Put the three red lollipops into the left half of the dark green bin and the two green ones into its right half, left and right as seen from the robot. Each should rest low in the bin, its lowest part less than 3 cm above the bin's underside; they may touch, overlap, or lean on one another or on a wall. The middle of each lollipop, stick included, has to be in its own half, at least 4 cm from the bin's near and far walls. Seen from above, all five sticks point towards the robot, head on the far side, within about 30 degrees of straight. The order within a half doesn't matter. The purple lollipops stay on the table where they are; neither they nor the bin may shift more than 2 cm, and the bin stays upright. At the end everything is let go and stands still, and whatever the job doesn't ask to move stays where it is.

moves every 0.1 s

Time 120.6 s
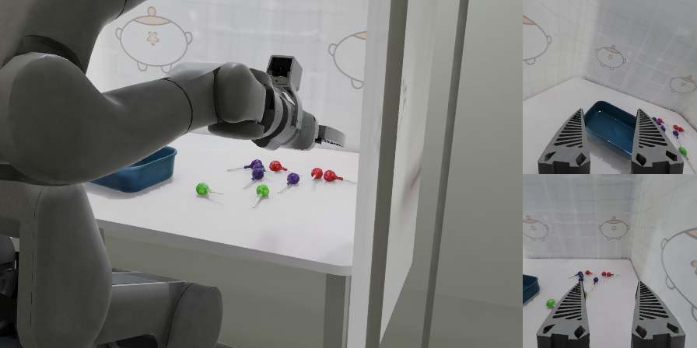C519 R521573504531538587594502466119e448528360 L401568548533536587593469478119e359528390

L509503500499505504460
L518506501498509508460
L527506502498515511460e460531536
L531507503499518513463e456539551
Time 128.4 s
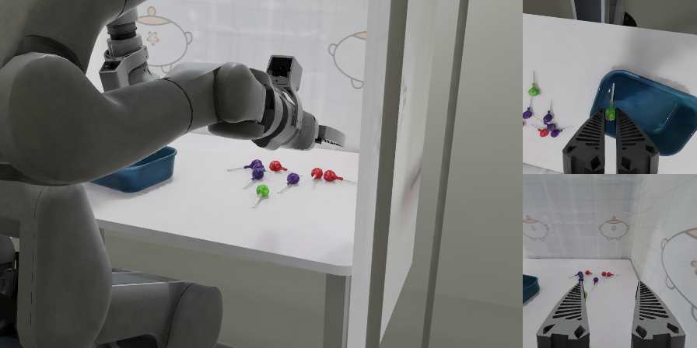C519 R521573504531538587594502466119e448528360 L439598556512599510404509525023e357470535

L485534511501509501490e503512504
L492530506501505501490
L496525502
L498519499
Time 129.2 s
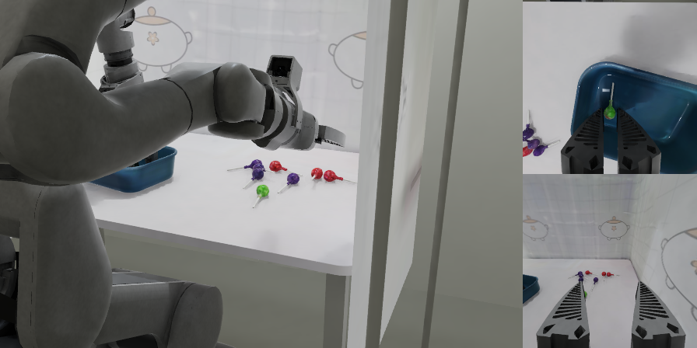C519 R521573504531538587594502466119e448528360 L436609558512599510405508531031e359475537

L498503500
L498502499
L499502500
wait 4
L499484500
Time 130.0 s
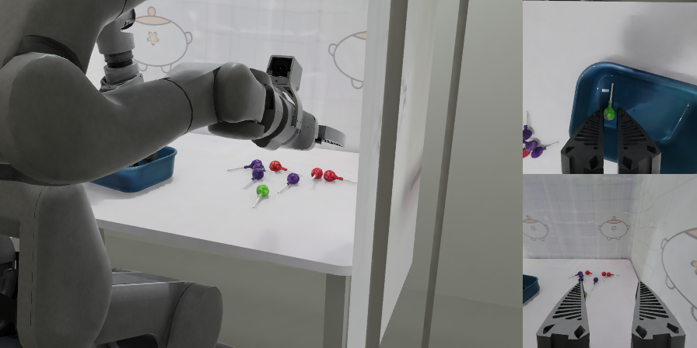C519 R521573504531538587594502466119e448528360 L435609558511599510405508531031e359474537

L498468499500499500500
L504449500498494499500
L508439502497490499500
L528454507496482498500
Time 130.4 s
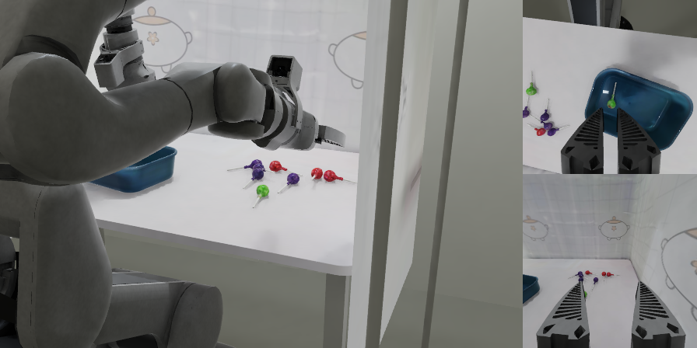C519 R521573504531538587594502466119e448528360 L438591558511599507402509519031e358467534

L547473510495474498500
L555490509495471499500
L557499507495471499500
L557503506494471499500
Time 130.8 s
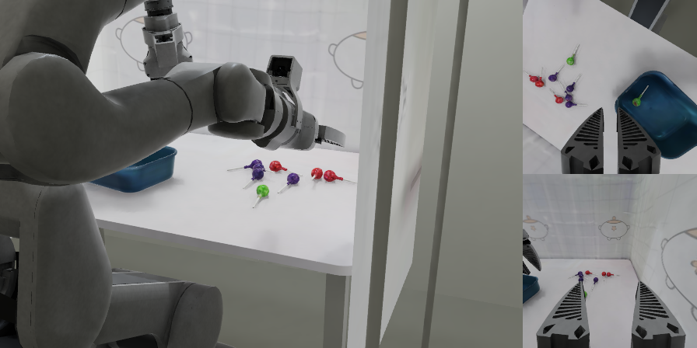C519 R521573504531538587594502466119e448528360 L460586562512599504404512477031e375466537

L558503506494471499500
L559505506495471498500e559509497
L559507506496471497500e558511493
L559508510498471496500
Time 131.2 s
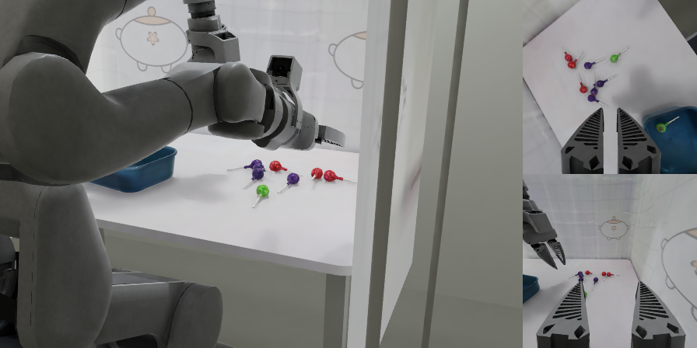C519 R521573504531538587594502466119e448528360 L483587567514599503423513438031e397470536

L560511509498471495500
L552513507498475494500
L546513505498478494500
L534511503498484495500
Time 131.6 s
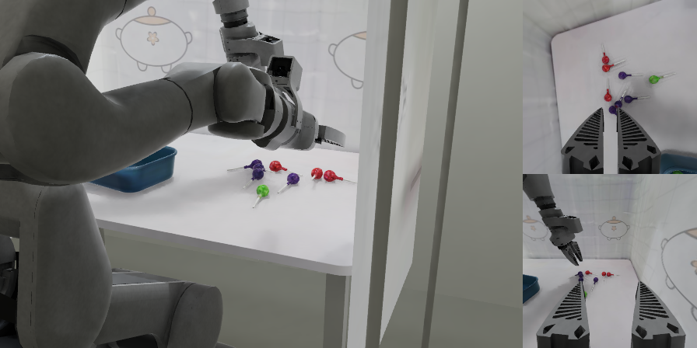C519 R521573504531538587594502466119e448528360 L501590572520598507448517416031e412478532

L525509500498489496500
L513504499499494498500
L505502498
L503499498
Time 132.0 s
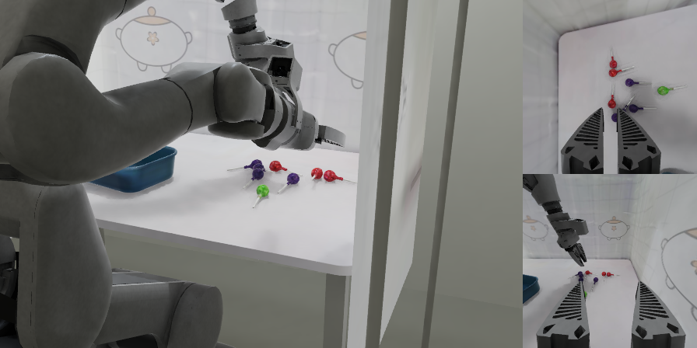C519 R521573504531538587594502466119e448528360 L507593573522597508457517411031e417481530

L502499499
L502499498
L502499499
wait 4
L502514499
L503527499499500499500
L503533499
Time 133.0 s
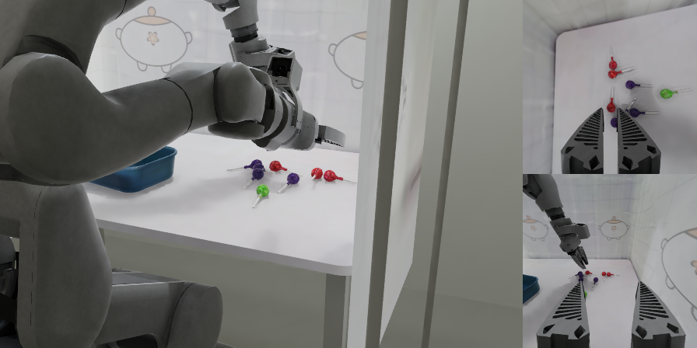C519 R521573504531538587594502466119e448528360 L508599572524597507458517411031e419485529

L502533501
L503527502
L503522502
L502515502
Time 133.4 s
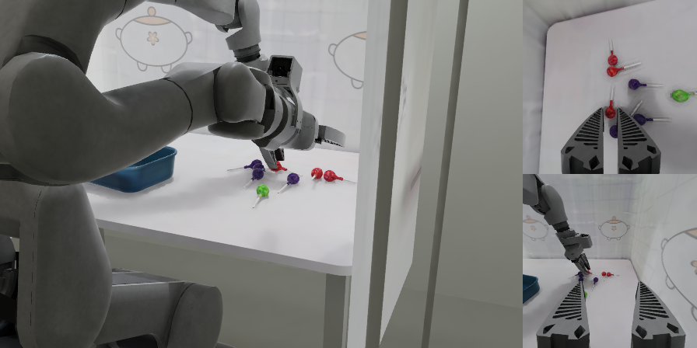C519 R521573504531538587594502466119e448528360 L510608573524597507458517411031e423491526

L501511501
L500506502501500501483
L499503502501500501483
L498501502501500500491e497502502
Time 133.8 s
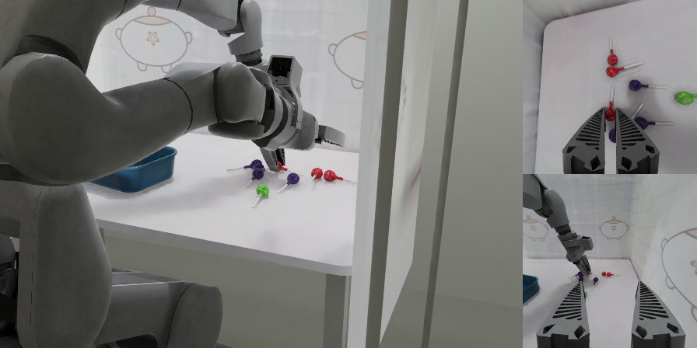C519 R521573504531538587594502466119e448528360 L511610572524597507458517411023e425493525

L498501503501500500491e496502503
L497501504501500501491
L498488502
L499476500
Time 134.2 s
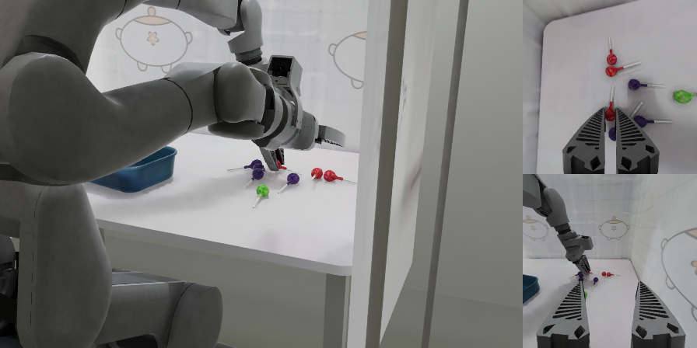C519 R521573504531538587594502466119e448528360 L510608572523597507458517411023e424491526

L496458502
L493448502
L491454504
L491466504
